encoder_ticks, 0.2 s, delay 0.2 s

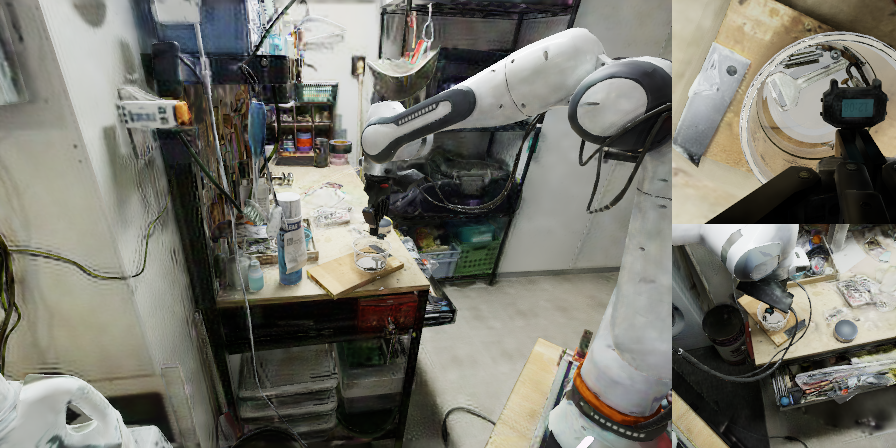R joints 2 8 -7 -110 7 117 -23, 583 -31 132, -3 8 -100, -25 97 8, 6. Camera 87 641 560, 62 -65 -44, -72 -70 1
2068,2140,1968,796,2130,3375,1782,6

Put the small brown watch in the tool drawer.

2043,2119,1954,756,2135,3410,1669,0
